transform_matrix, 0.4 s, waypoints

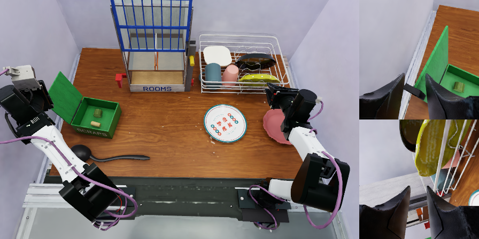R 404 -326 199, 96 1 -29, -29 0 -96, 24. L 292 524 255, 90 31 -32, 31 -95 -6, 30. Camera -168 68 934, 49 -3 -87, 1 -100 5
right matrix: 0.013 -0.292 0.956 0.404 -1.000 -0.001 0.014 -0.326 -0.003 -0.956 -0.292 0.199; gripper: 0.024
left matrix: 0.320 0.306 0.897 0.292 0.039 -0.950 0.310 0.524 0.947 -0.065 -0.316 0.255; gripper: 0.030

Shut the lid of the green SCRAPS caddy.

right matrix: 0.012 -0.292 0.956 0.404 -1.000 -0.002 0.012 -0.326 -0.002 -0.956 -0.292 0.199
left matrix: 0.227 0.124 0.966 0.284 -0.269 -0.945 0.184 0.470 0.936 -0.302 -0.181 0.260
